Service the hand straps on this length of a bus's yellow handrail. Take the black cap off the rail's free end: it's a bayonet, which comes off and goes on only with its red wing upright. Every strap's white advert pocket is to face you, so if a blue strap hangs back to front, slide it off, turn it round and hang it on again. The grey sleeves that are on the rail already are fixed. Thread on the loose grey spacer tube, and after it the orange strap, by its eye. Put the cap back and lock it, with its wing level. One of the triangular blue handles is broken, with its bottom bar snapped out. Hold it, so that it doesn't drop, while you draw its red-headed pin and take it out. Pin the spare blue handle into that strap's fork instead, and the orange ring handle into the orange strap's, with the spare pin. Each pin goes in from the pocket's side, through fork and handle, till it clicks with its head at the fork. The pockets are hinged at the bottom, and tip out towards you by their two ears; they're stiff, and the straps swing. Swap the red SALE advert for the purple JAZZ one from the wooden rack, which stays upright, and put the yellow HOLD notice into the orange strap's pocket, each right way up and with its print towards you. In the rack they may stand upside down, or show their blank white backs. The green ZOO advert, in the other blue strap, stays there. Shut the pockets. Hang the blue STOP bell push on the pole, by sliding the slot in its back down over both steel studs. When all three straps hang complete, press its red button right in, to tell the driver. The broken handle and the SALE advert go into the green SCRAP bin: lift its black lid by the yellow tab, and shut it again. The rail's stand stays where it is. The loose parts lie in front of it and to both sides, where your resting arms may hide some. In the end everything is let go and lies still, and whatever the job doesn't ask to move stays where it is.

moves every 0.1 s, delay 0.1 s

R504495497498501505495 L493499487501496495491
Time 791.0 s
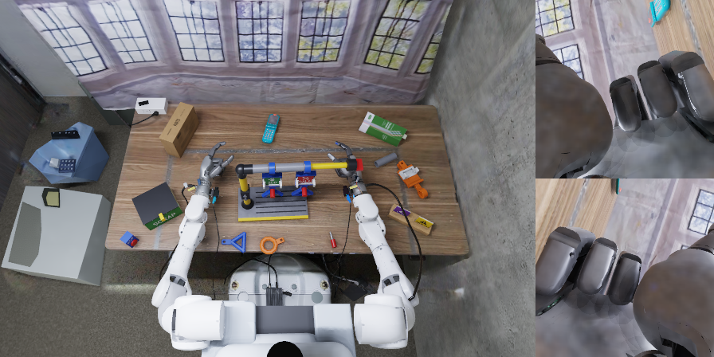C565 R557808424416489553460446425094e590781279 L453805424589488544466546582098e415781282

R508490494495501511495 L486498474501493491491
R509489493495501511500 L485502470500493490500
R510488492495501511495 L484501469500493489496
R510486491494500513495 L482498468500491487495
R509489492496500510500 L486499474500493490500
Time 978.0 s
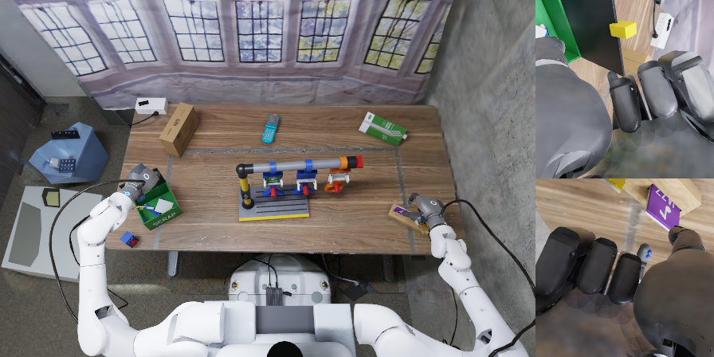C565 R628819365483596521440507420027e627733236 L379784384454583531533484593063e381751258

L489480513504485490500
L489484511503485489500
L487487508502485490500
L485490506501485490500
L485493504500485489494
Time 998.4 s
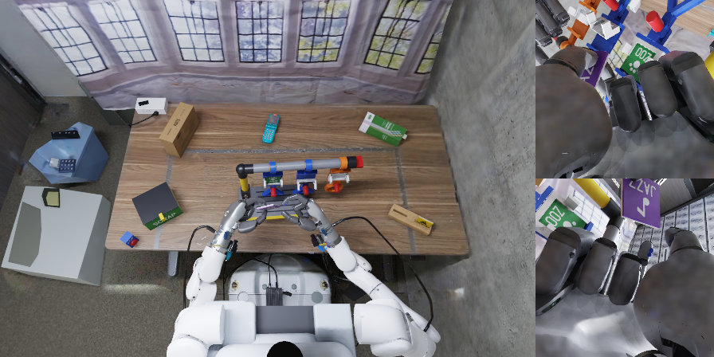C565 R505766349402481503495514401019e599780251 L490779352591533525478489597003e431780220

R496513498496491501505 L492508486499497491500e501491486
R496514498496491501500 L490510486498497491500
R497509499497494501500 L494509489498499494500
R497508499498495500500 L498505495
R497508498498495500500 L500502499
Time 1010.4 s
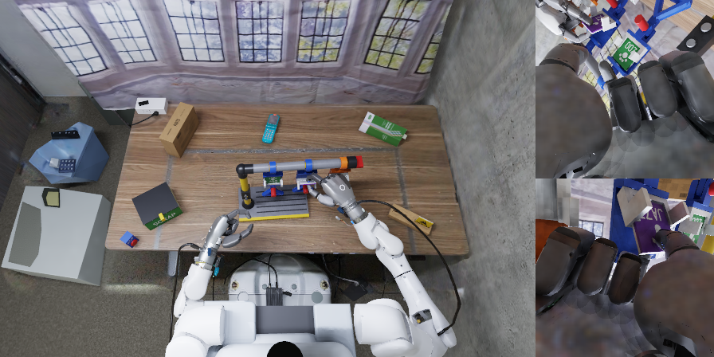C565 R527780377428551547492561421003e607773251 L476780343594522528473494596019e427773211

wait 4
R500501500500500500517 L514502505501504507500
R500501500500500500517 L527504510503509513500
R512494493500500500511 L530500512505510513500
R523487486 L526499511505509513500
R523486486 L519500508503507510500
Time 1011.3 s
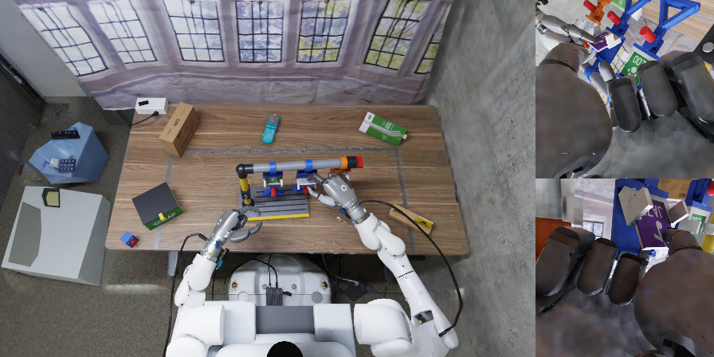C565 R530779376428551546492561421015e608772250 L485782346591537519485487598019e423776218

R525491486 L517498508504506509500
R530494485501499501500 L518501508504506510500
R533495487 L518500508504506510500
R536500490 L518499507505506510500
R537501490 L518499507505506510500
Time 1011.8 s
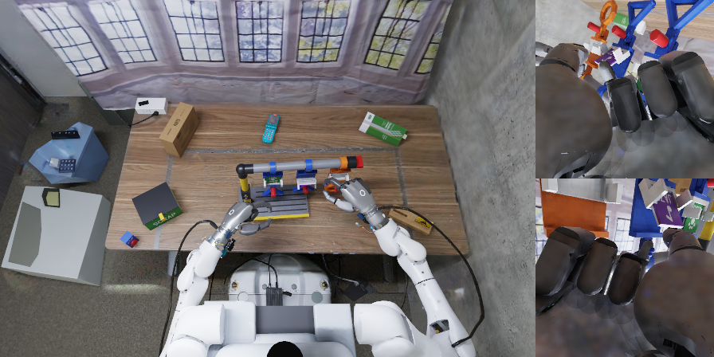C565 R544774368427550546493562422016e614763243 L495783349584553512500478598019e419780229

R538503491 L518500507505506510500
R538503491 L517500507505506511500
R538502491499502499500 L517499506505506511500
R538501491 L517498505505505510500
R523501494 L520499505507506512500
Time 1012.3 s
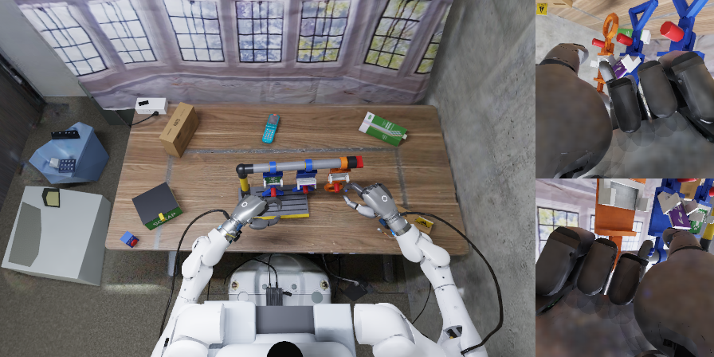C565 R560775364427551547492561421016e617758239 L502784352574567509514472595019e416782239

R510501499 L524500506508507515500
L525499506509508515500
L525498505510508515500
L524499506510507515500
L524498506510506514500
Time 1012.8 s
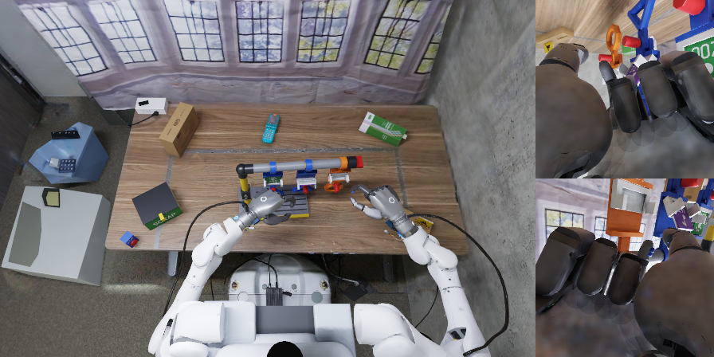C565 R564775363428551547492561421016e618756238 L513786355553584513535464587019e415784254

L523497505511506515500
L522497505511506515500e500499534
L521497505511506514500e501498534
L519498505511506514500
L519498504512506514500
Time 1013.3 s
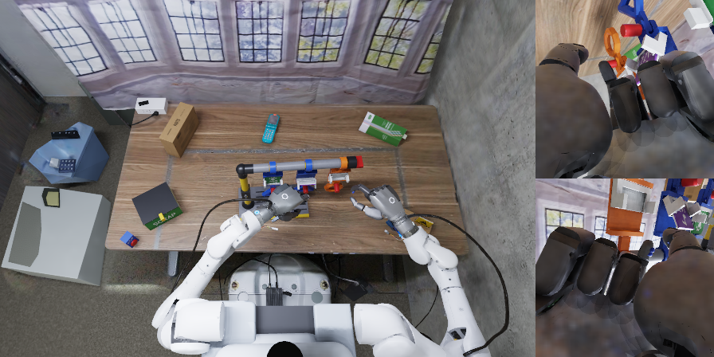C565 R564775363428551547492561421016e618756238 L521787358533591525551460577019e417785268

L519498504512506514500
L520499502512506514500
L519499502513505514500
L518501501513505513500
L517502501512505513500
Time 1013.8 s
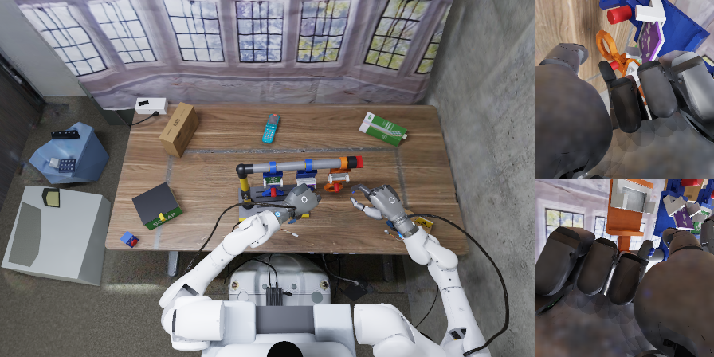C565 R564775363428551547492561421016e618756238 L529787360510588547568460561019e421784281

L515503502512505514500
L515502502513505514500
L514502502513505513500
L513502501513505513500
L510503502513505513500
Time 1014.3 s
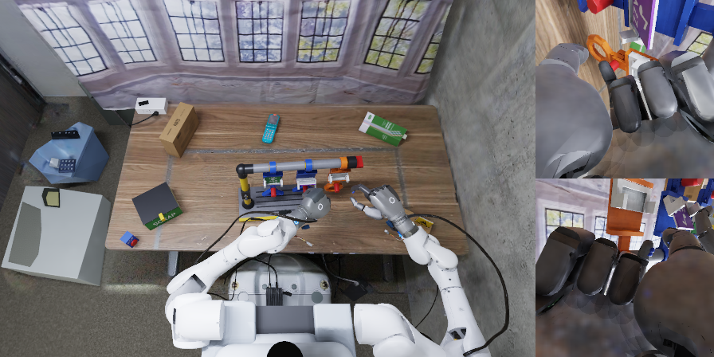C565 R564775363428551547492561421016e618756238 L534789363493575566581466547019e426783289

L510503501513506512500
L508503501514505512505
L507503500514505513505
L506504499514506513500
L505504500514506512500
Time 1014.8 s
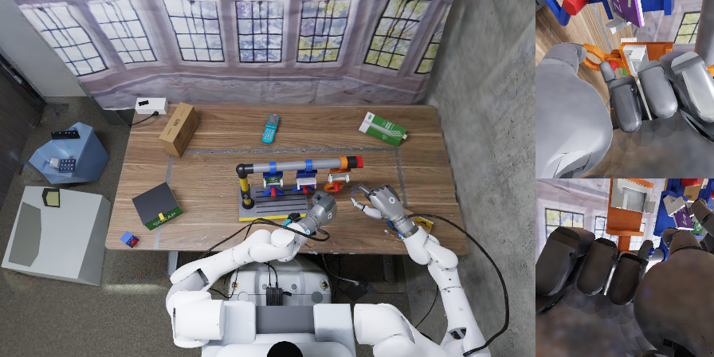C565 R564775363428551547492561421016e618756238 L537789364485555582590473534022e427781294

L504505499514506512500
L503505499514507512500
L502504499514508511500
L500503501515507510500
L499502502515508509500
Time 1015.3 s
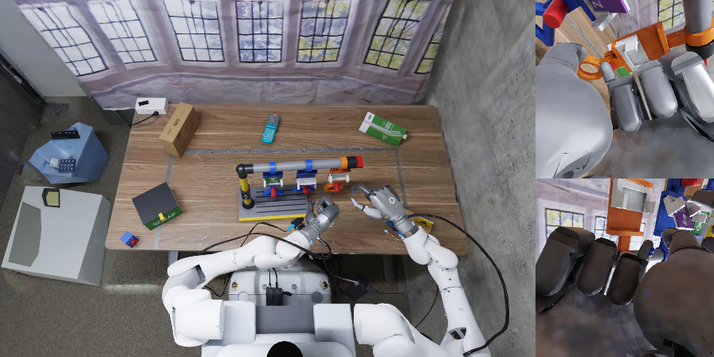C565 R564775363428551547492561421016e618756238 L537790365486528595597485519023e424778298

L498503502514509509500
L496502504513509508500
L496501504512508507500
L496500503509506506500
L498501501504504503500
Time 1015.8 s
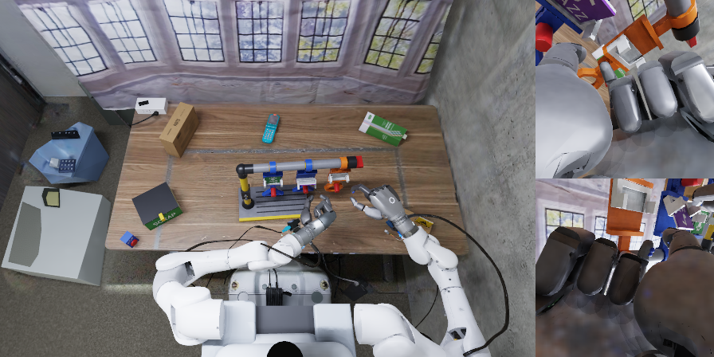C565 R564775363428551547492561421016e618756238 L535790368498502600600496502023e416773301

hold
hold
hold
hold
L501500507
L500500514
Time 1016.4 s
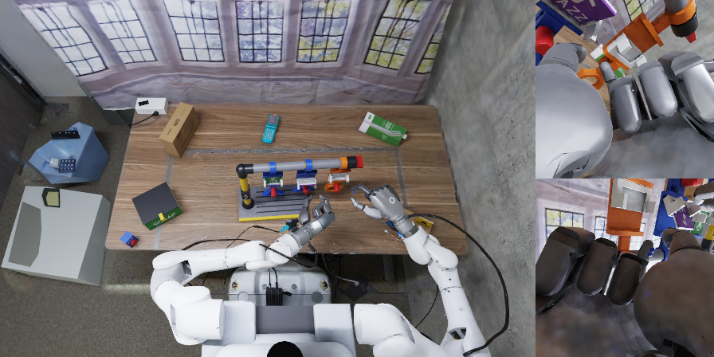C565 R564775363428551547492561421016e618756238 L535790368500501600600497500023e414771302

L499500519
L499498519499499500500
L499498519
L499498519
L499499512500499500476
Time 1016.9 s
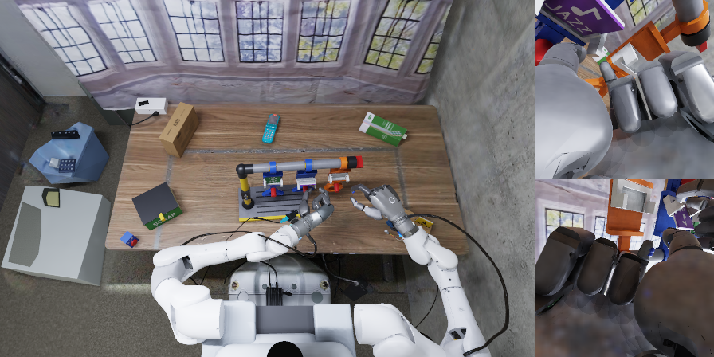C565 R564775363428551547492561421016e618756238 L535790377500502600600497500023e415770304

L500499505500500500476
hold
hold
hold
L500497502494500499498
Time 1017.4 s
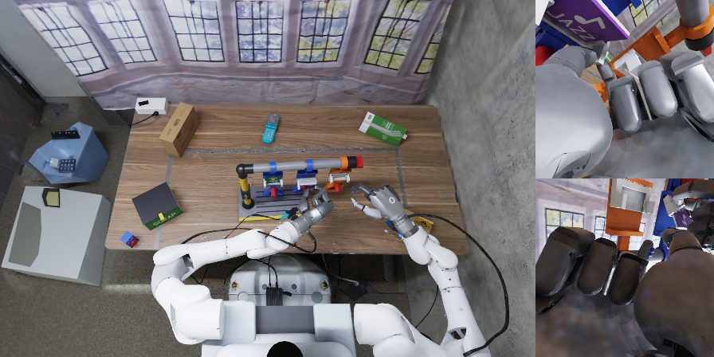C565 R564775363428551547492561421016e618756238 L535790378500502600600497500004e415769306

L500495502487499499498
L499493504485499499498
L499492504485500499498
L499493505485500499498
L499493505485500500498
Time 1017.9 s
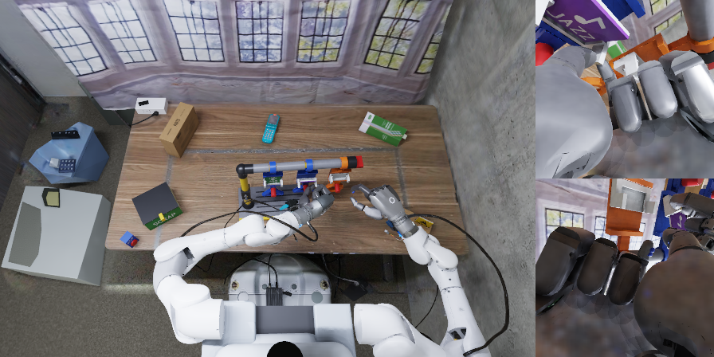C565 R564775363428551547492561421016e618756238 L536788378500529596600495501004e418766311

L499493506485499500498
L499494507485499499498
L499494508486499499498
L498495508486499500498
L498495508485500500498
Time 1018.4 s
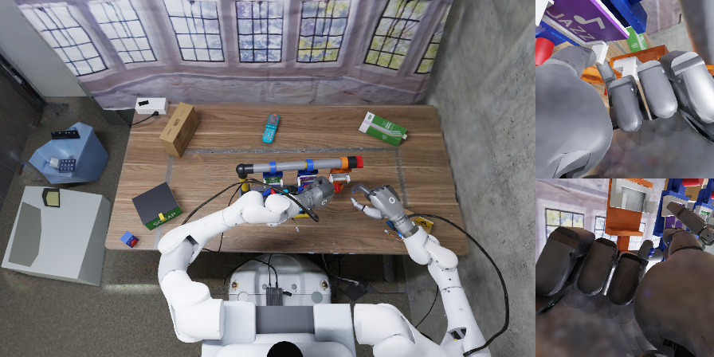C565 R564775363428551547492561421016e618756238 L536787379501555584600495502004e422762318

L498495508485500499498
L498497508492499500498
L498498506
L498499504500499500523
L498499503500499500523
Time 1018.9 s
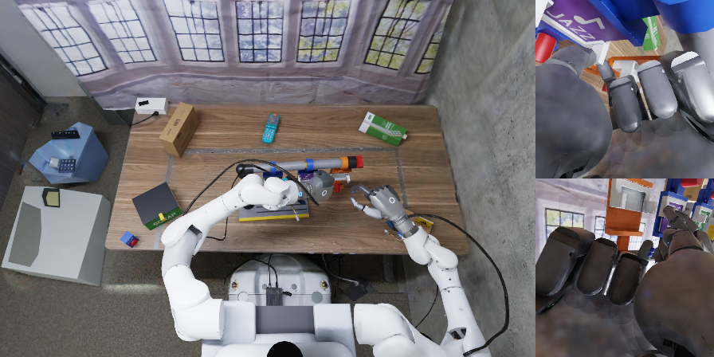C565 R564775363428551547492561421016e618756238 L536786380501566575600495503009e425758322

L498499503500499500514
hold
hold
hold
hold
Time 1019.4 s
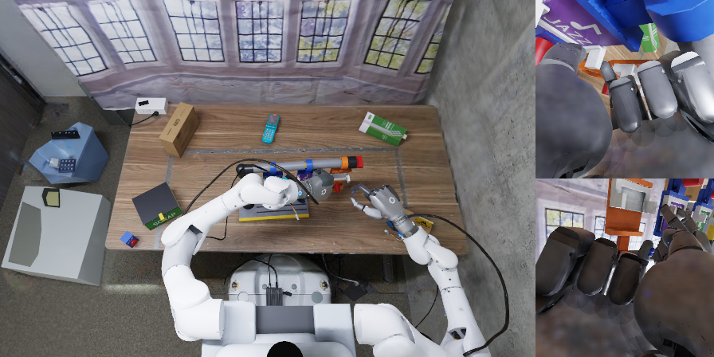C565 R564775363428551547492561421016e618756238 L535785380501566576600495503023e425758322

L500487485
L500474470
L503479477
L502492492
hold
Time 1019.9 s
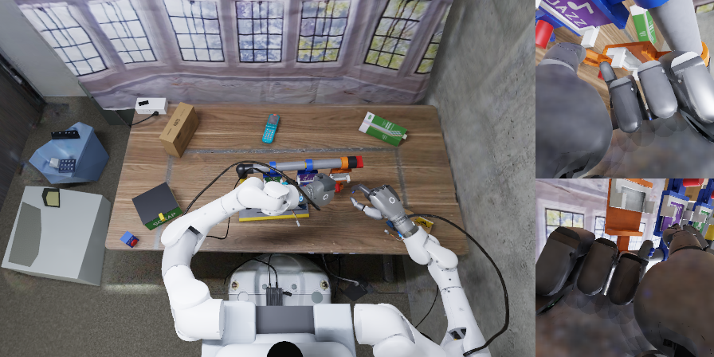C565 R564775363428551547492561421016e618756238 L535779373501566575600495503023e425758322

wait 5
R512508501496503499500 L511499494502502500500
R525516502493505499500 L521498489504503500500
R532521503492507499500 L528498483504504499500
R532522502492507499500 L528502492504501500500
R532521501492507498500 L527506501505498501500
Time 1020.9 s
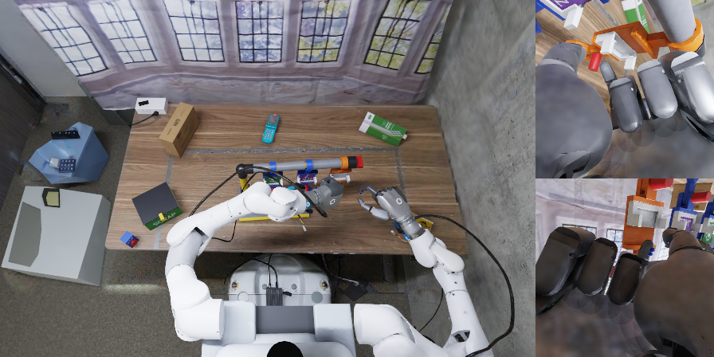C565 R575781364432556548486553417016e619754236 L543778370502560580600495501023e430760322

R532521502492507498500 L527509505505497501500
R532520501493507498500 L517507501
R533521500493507498500 L507504497
R533520499492507499500
R533519499492507499500
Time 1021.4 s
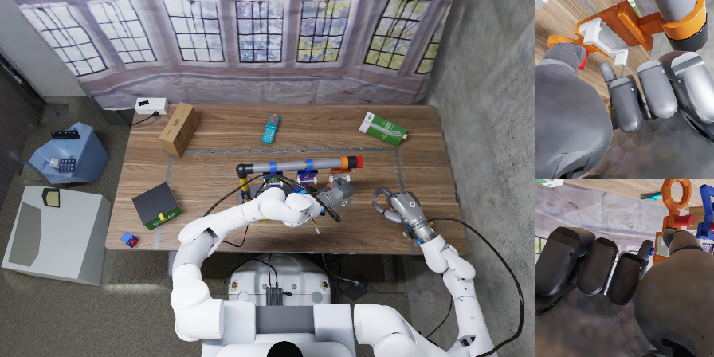C565 R591791364439563548476543413016e620751234 L550780372499557582600496504023e437762323

R533519498492507498500
R533519497492507498500
R533519497493506498505
R533519496493506498505
R533518496493507499500
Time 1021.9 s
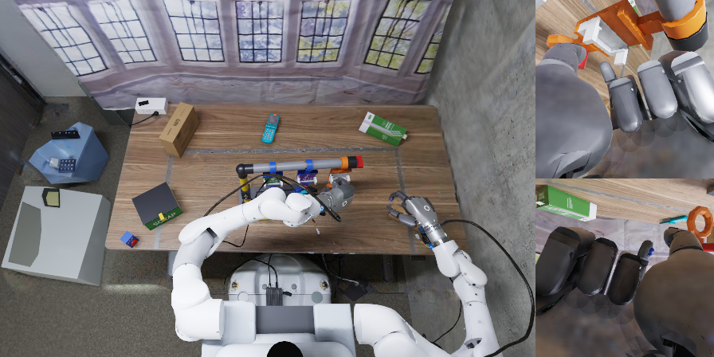C565 R605799363445570546468533411019e621749233 L550780372499557582600495504023e437762323

R533517496492507499500
R534518495492507498500
R533517495493507498500e500499498
R533517493492507498500e499500498
R534516493492507499500
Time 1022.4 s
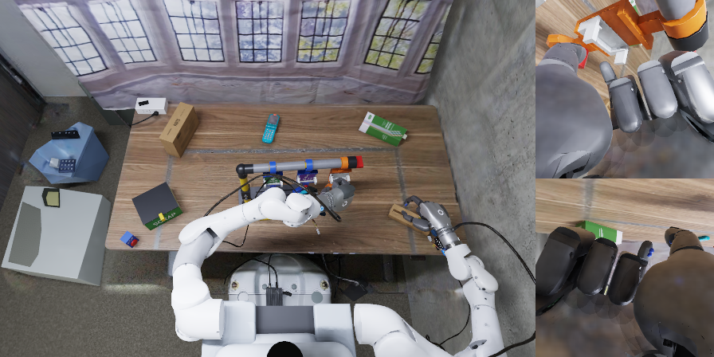C565 R621808360452577542458522412020e622747232 L550780372500557582600495504023e437762323

R534513494493507499500
R534515493493507498505
R534515492493507498505
R531514492493507499500
R521509495495505500500
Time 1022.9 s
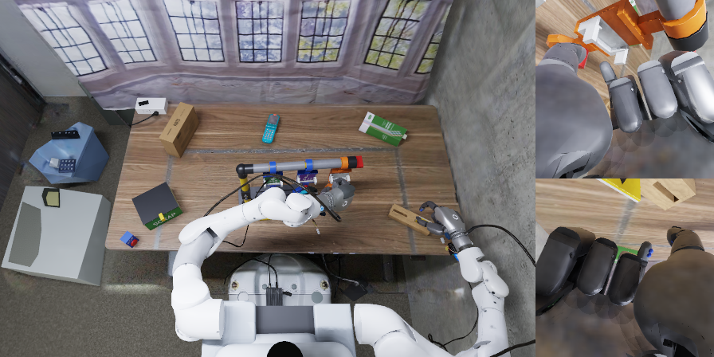C565 R639815356458583537447511416024e622745233 L550780372500557582600495504023e437762323

R516507495496503499500
R516507495496503499500
R516506495497504499500
R513505496497503500500
R510505497497502500500
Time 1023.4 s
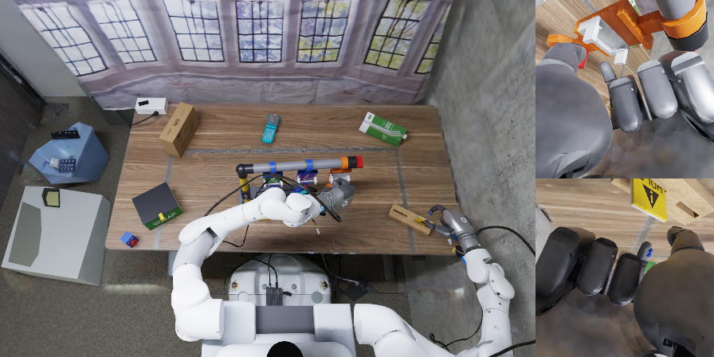C565 R645818354461585535443507418024e623745233 L550780372500557582600495504023e437762323

R509504498
R507503498499502500500
R506504498498502500500
R506504497
R505502498498501500500
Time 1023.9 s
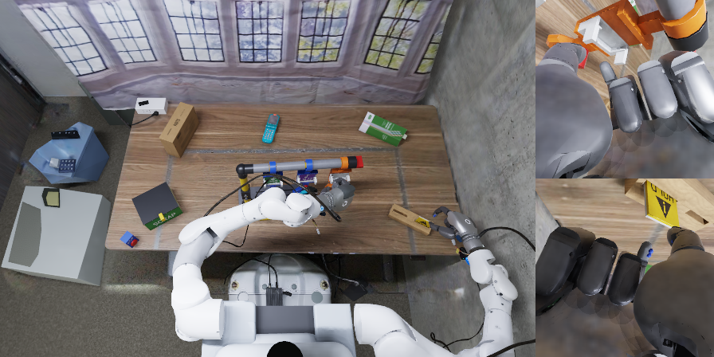C565 R650820353462586533440505420024e623744234 L550780372500557582600495504023e437762323

R504502499
hold
hold
hold
L500504506
L500508512
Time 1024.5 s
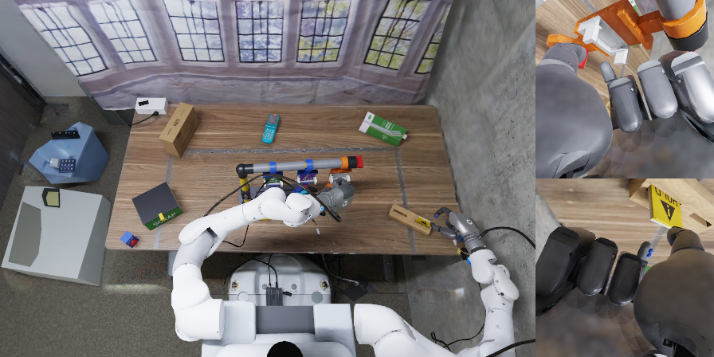C565 R651820352462587532440503420024e623744234 L550780372500557582600495503023e437762323

L499510515
L498511515501500500500
L498511515
L497512514
L498507509500500500476
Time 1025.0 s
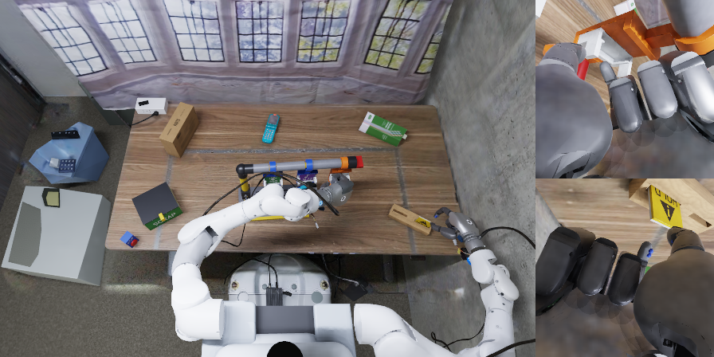C565 R651820352462587532440503420024e623744234 L551785378501556583600495503023e436761323

L498503504501500500476
hold
hold
hold
L500501499506500500498
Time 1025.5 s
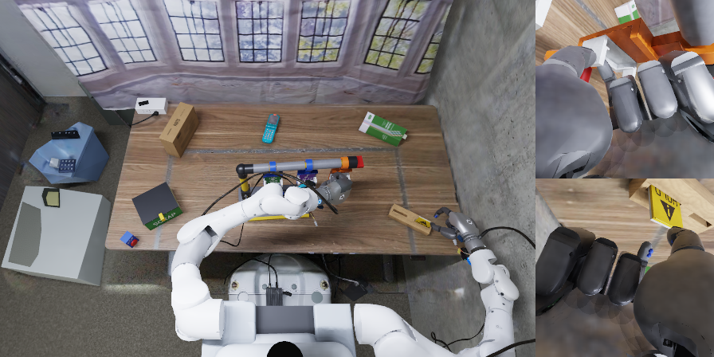C565 R651820352462587532440503420024e623744234 L550786380500556583600495503004e436761322

L500503497513500501498
L501506492514500501498
L503506490514501501498
L503506490514501501498
L502506491514501501498
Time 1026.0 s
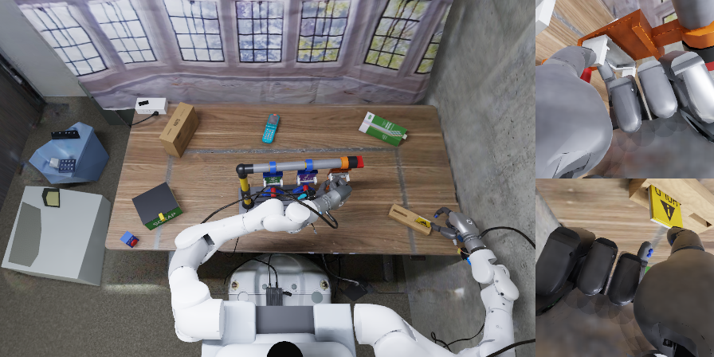C565 R651820352462587532440503420024e623744234 L550787380498532595600496503004e432766318

L502506491514502501498
L502507492514502501498
L502507493514501501498
L502508493514500501498
L502508494514500501498
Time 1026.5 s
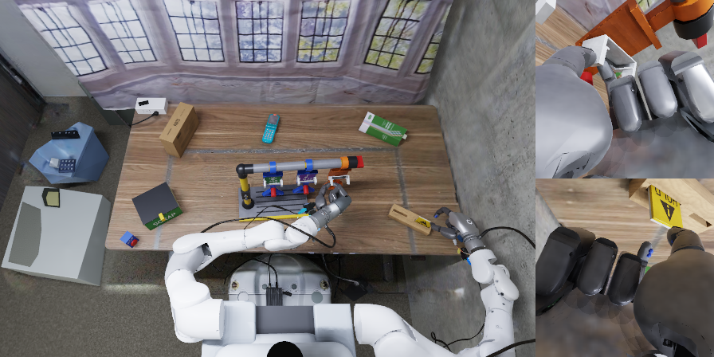C565 R651820352462587532440503420024e623744234 L550788379499505600600496502004e429769313

L501508495515501501498
L500506497508501501523
L500505498502500500523
L500501500500500500513
hold
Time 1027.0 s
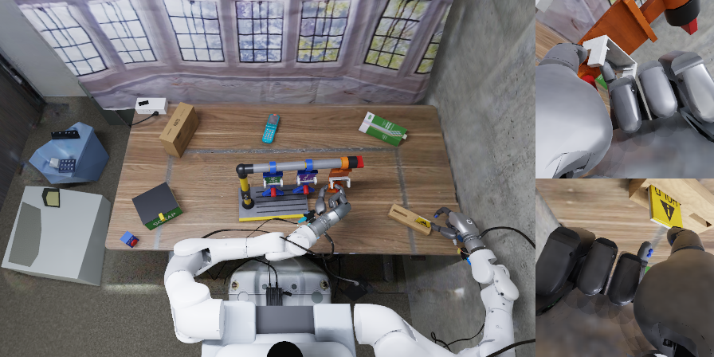C565 R651820352462587532440503420024e623744234 L550790378499491600600496501022e429771311

hold
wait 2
L500501492
L501502485
L501503483
L500503486
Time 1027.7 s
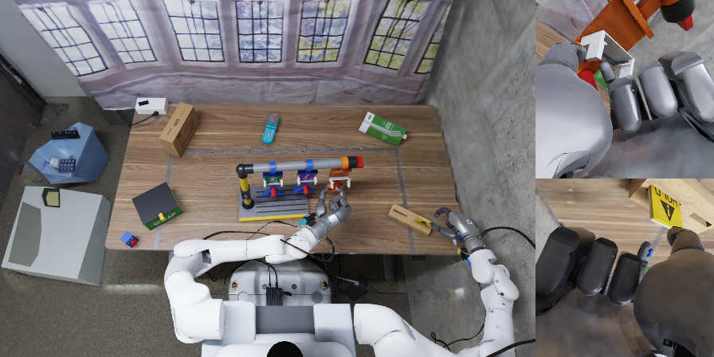C565 R651820352462587532440503420024e623744234 L550790374499492600600496500022e429772310

L500501490
L499501491
L499502492
L500502492
L499502492
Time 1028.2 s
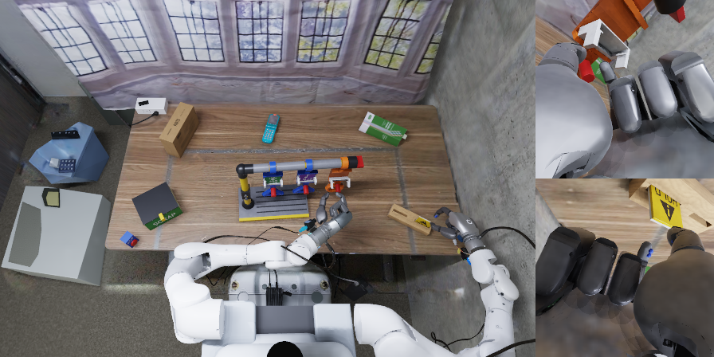C565 R651820352462587532440503420024e623744234 L550791369499492600600496500022e429773308

L500501494
L500501497
hold
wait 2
R497506502
R493513504
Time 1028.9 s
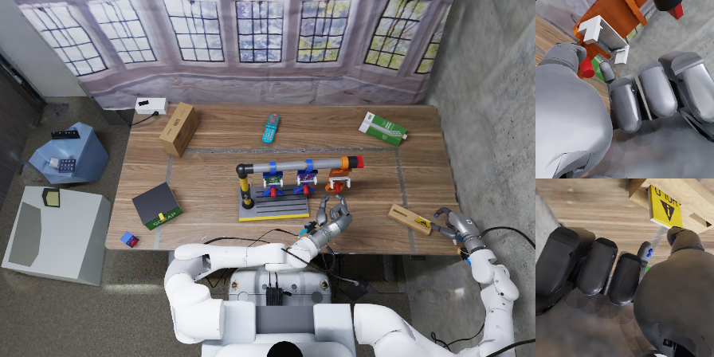C565 R650821352462587532440503420024e623745235 L550791368499492600600496500022e429773308

R492517504
R492517504500499501500
R494517504
R494516505
R496509503500500500475
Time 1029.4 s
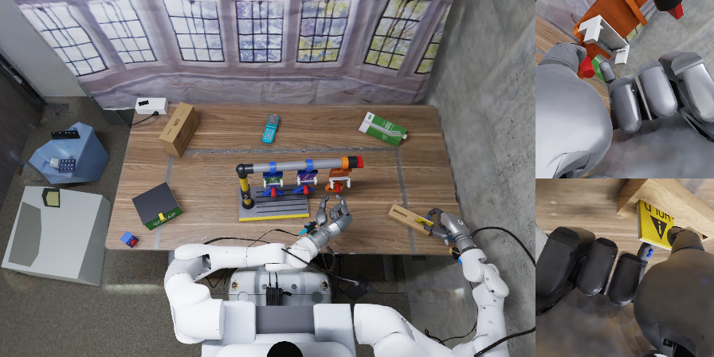C565 R646829355461587532441503420024e622748237 L550791368499492600600496500022e429774308

R499503501500500500475
R502501500
R502501499
R502501499
R502501499
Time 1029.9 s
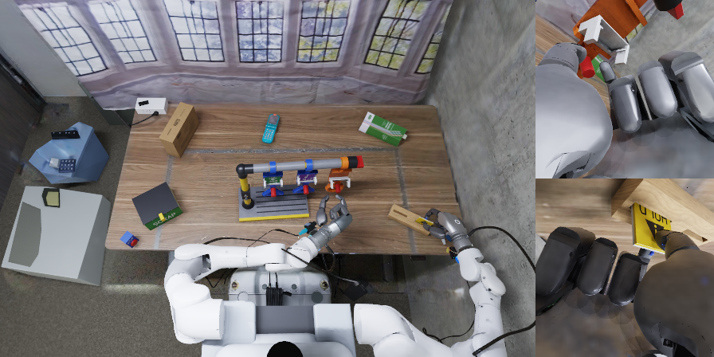C565 R645830355461586532441503419003e622748238 L550791368499492600600496500022e429774308

R502493499
R501485499
R500478500
R500477501
R500486500
R499495500
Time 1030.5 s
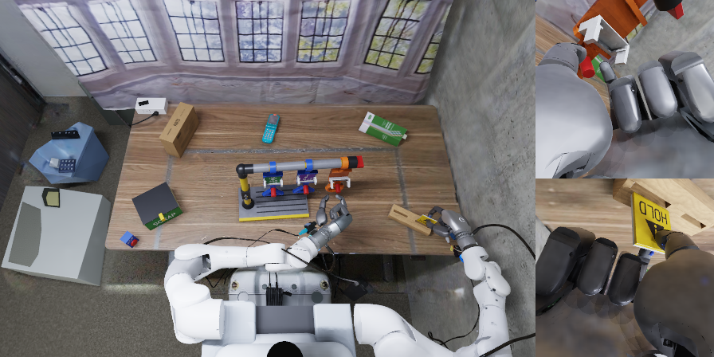C565 R646822355461587532440503420003e623745235 L550791368499492600600496500022e429774308

hold
hold
hold
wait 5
R487494503503497501499 L494500495496499498500
R473488505507494503499 L489501491492498495500
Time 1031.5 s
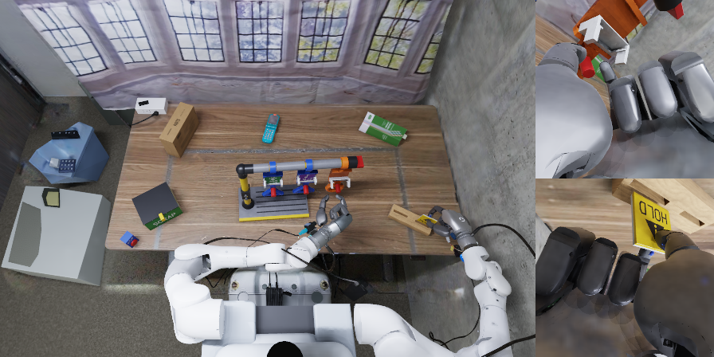C565 R645822355461586532441503419003e623745234 L550791367499493600600496501022e428774307

R465485506508493503499 L485500490491497494500
R477492503505496502499 L489499495494498496500
R476491503505496502499 L486497494
R472489504507495503499 L479497491501500498500
R465486504508493503499 L475498487
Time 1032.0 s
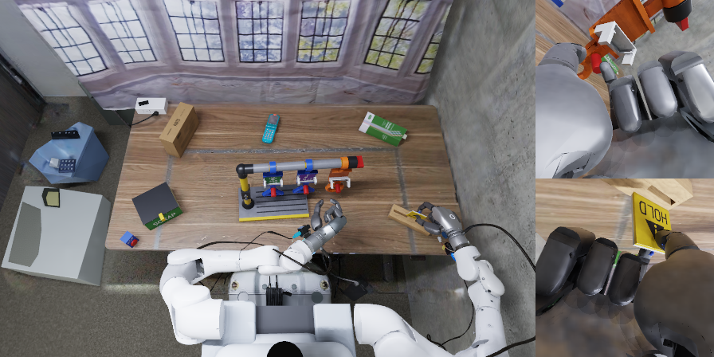C565 R631815358454580538449511415003e622747233 L542790363496501600599489504022e422774303

R477491503505495502499 L484501489
R477489503505496502499 L491500491503501502500
R472486503507495503499 L492499492507502505500
R464484503508493503499 L491504490508502507500
R477490502505496502499 L494503493505502505500
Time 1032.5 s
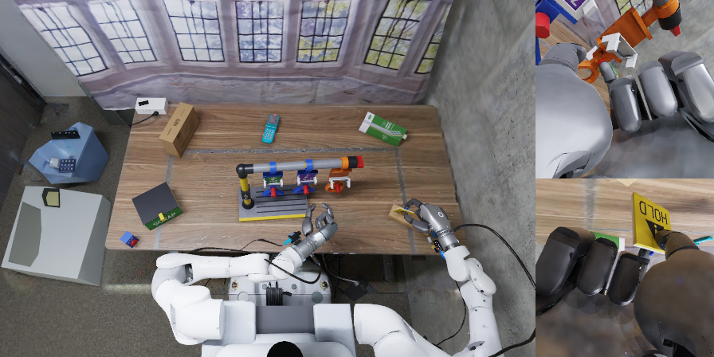C565 R618809359448574542456518412003e621748232 L536790359498494600600493502023e415773301

R477488502505496502499 L498503497
R472485502507495503499
R465483502508493503499
R477489501505495502499
R477488501505496502499
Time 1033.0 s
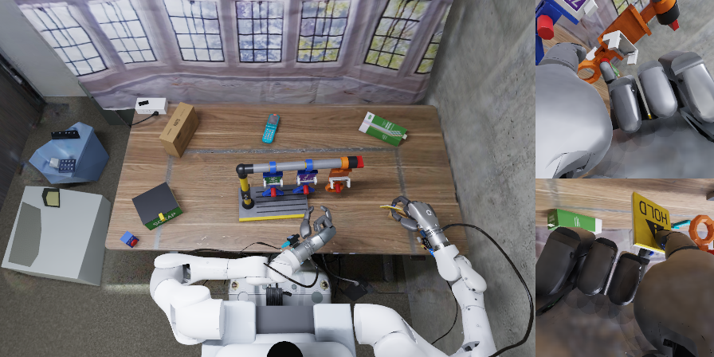C565 R604802360441568544464526411003e619751231 L535791357499492600600496500023e414772300

R472484501507495503499
R465481500508493503499
R478488501505496502499
R478487500505496502499
R472484500506495502499
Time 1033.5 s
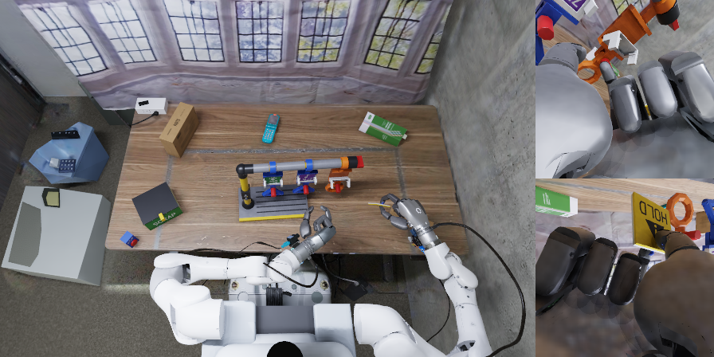C565 R593796361436562545469534411003e618753232 L535791357499492600600496500023e414772300

R465481499508493503499
R477487500506495502499
R479487500505496502499
R474482499506495502499
R466479497508493503499
